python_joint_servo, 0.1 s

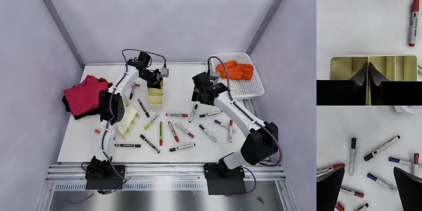R joints 25 86 74 -52 31 34, 333 -226 183, 57 -29 -76, -33 -94 11, 84. L joints -22 136 129 -60 43 61, 460 20 131, 1 -75 -67, -100 1 -3, 2. Camera -160 16 970, 51 1 -86, 0 -100 -2
right.servo_j([0.429, 1.497, 1.292, -0.899, 0.540, 0.597])
right.gripper.move(0.084)
left.servo_j([-0.382, 2.378, 2.252, -1.054, 0.757, 1.067])
left.gripper.move(0.002)

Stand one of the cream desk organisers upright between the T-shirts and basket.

left.servo_j([-0.373, 2.416, 2.298, -1.089, 0.796, 1.058])
left.gripper.move(0.000)
